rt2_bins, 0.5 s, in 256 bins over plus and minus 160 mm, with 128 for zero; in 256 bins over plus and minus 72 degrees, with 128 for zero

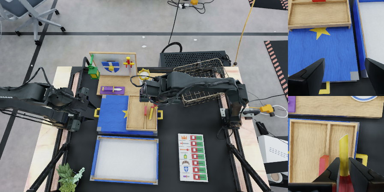R 67 -41 186, 23 21 -95, 4 -98 -21, 11. L -16 251 209, -5 -65 -76, -100 8 0, 50. Camera -248 13 910, 42 0 -91, 0 -100 0

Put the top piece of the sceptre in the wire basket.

0 187 42 142 120 128 110 255 128 128 128 128 128 128 92
